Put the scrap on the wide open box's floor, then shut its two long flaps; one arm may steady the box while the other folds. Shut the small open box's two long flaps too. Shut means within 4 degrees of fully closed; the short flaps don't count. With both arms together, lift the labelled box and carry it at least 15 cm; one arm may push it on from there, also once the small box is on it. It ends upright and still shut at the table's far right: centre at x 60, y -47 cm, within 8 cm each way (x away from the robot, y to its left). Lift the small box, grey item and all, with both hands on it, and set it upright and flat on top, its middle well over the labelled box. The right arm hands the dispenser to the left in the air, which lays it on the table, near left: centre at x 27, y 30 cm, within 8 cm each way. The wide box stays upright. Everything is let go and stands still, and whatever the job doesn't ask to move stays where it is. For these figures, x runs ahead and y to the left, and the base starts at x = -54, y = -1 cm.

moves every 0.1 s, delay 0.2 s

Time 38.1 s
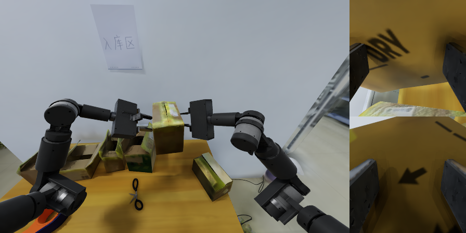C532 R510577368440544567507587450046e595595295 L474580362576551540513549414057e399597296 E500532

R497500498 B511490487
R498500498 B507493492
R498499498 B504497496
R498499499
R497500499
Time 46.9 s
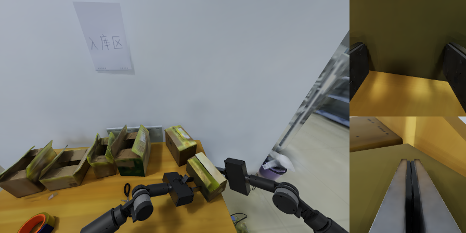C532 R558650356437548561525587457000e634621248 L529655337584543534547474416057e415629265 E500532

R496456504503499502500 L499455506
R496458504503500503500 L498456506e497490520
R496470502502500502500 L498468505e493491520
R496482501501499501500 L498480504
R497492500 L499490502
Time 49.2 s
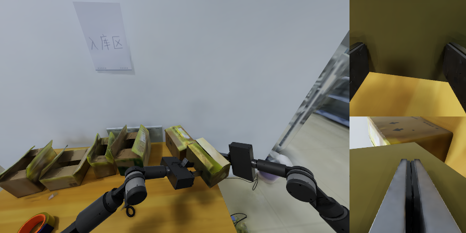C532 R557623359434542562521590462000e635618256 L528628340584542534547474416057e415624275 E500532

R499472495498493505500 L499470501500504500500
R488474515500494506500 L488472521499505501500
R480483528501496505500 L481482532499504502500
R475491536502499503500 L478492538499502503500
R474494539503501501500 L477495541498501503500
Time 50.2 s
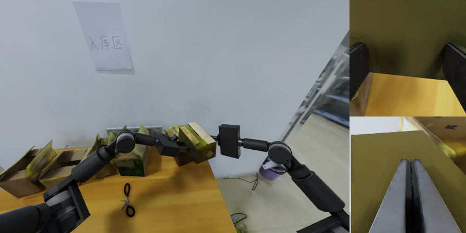C532 R543610380426533559515593467000e624613279 L513613364584548524540474412057e405601300 E500532

R473498539504504500500 L476498539497499503500
R473499539505504500500 L477498539498499503500
R475502535505505500500 L480503536498498503500
R478506531504505500500 L482506531497498503500
R484511519502503500500 L489508519
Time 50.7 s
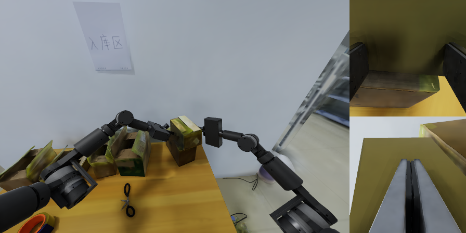C532 R530610402431528567513595473000e609609290 L500614385580554524543474413057e406584308 E500532

R491513508502502500500 L495512509
R495510502 L499509504
R497506500 L501504501
R500503500 L499502499
R501501500 L497500498
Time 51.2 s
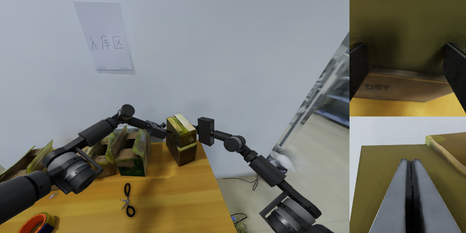C532 R525614410435525572512597477000e601607293 L495619392579557523544474414057e411574310 E500532

R509498504 L490498495
R516496508 L483495492
R514495507 L485496492e475511498
R510495505 L489498495e482505499
R504498503 L495499498
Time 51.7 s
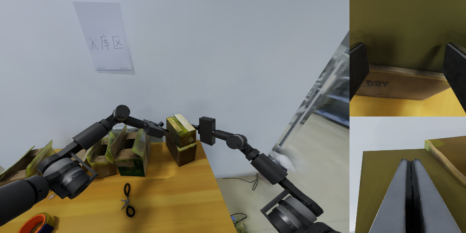C532 R528614411434525571512597477000e602606294 L491615390580555524544474414057e405579309 E500532

hold
hold
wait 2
R503495496 L496494499
R507489492 L493488498
R515479485 L487478496
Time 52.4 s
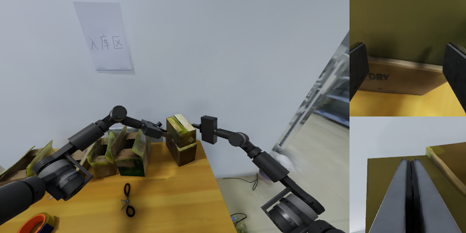C532 R530613412434525571511597477000e604605294 L489615389580555524544474414057e401580309 E500532

R521469478 L481470494
R524468476 L484477496
R523467476 L490484498
R516476483 L496492499
R511486491 L499498500
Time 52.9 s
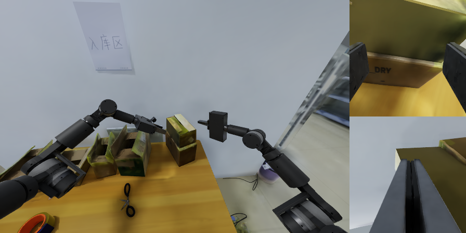C532 R539598402434525571511597477000e613607291 L482605387579556524544473415057e394579309 E500532

R506494496
R502499499 Le504504499
Le504504499
hold
B500504496
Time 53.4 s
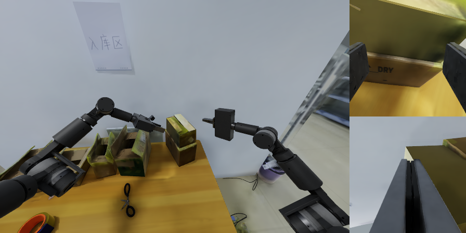C532 R543593398434525571512597477000e617606289 L480602387579556525545474415057e394579309 E500532

B499508492
B498513489
B497516488
B496517487
B495517486
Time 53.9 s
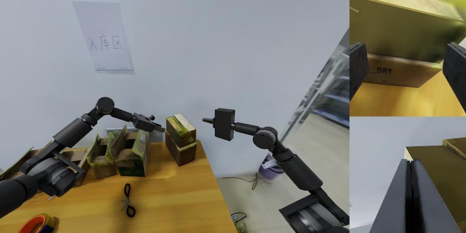C532 R546597393434525571512597477000e620611284 L484606382580556524544474414057e397583304 E500532

B495517486
B495512490
B497508494
hold
hold
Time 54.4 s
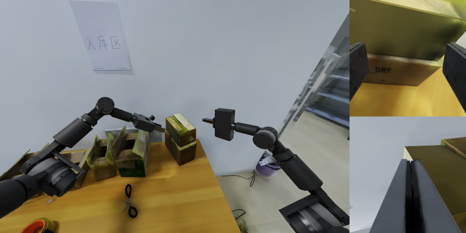C532 R542596392433525570512597477000e618610283 L480606380579556525545474415057e394582301 E500532

hold
hold
hold
E680501
E680501
E635500
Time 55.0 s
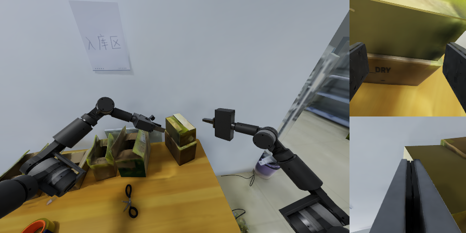C532 R542596392433525570512597477000e618610283 L480606380579556525546474415057e394582301 E504532

E564500
E515500
hold
hold
L492499501505504501500
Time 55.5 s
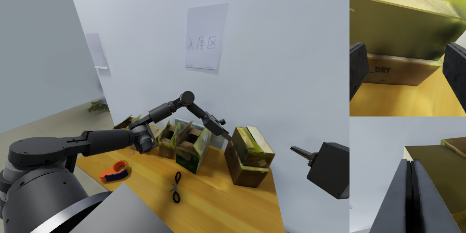C532 R634595337488525596496597475000e631609205 L577605365579556473486474405057e461581352 E536532

L483499502509509501500
L465497503514515501500
L449495503519520501500
L441495503519520502500
L440496501517518502500
L439496501516517501500e469505507
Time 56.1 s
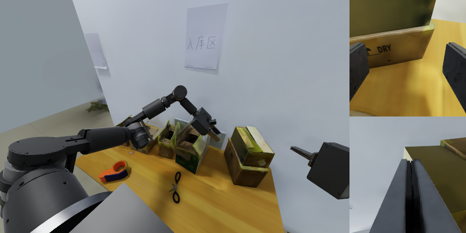C532 R634595337488525596496597475000e631609205 L560605365569565468461496408057e453580356 E536532

L439498501514517502500e471506505
L438502501514516503500
L438502502514516502500
L439504502513516502500
L438506503512515503500
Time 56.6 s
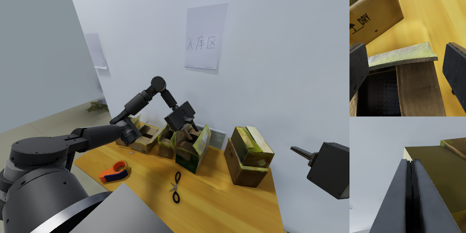C532 R634595337488525596496597475000e631609205 L527602365557576469433520428057e435580360 E536532

L439508503512515504483
L440511504512514504483e467504496
L441514506511514504494e467506493
L441517506511515504500
L442520508511515504500
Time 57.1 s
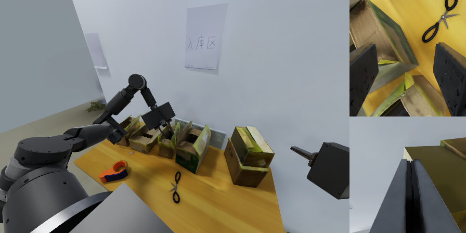C532 R634595337488525596496597475000e631609205 L494606366543586473414530458042e415581359 E536532

L443523509510514505500
L445526510509514506500
L446529512510514506500
L449533513509513506500
L451536513508513507500
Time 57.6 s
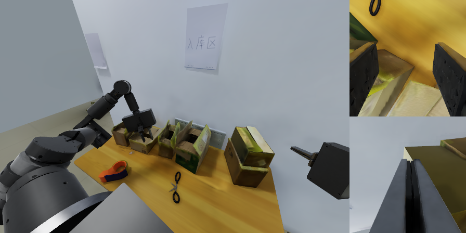C532 R634595337488525596496597475000e631609205 L463618371529594481404527491041e397583353 E536532

L454539515508513507500e481514482
L457541516508512508500e485516482
L460545517507511508500
L462546518506512508500
L466545518506511507500
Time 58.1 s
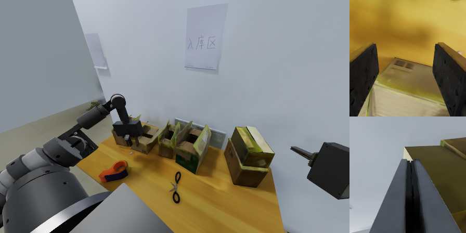C532 R634595337488525596496597475000e631609205 L438639379513599491403514519041e385589343 E536532

L471544518505509507500
L480533512503506505500
L488519508502504503500
L494509504
L499502501
